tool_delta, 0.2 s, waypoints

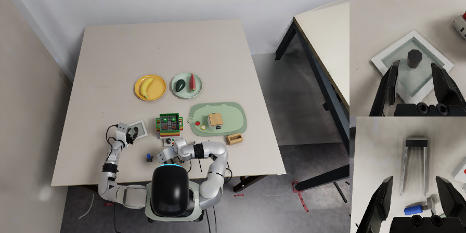R 9 1039 319, -3 100 -1, -40 0 92, 57. L -239 1048 467, 36 50 79, 91 0 -41, 41. Camera 1095, -1 88 47, 100 1 0

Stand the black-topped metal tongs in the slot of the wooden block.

R503504502500492501499 L500500500500500500501
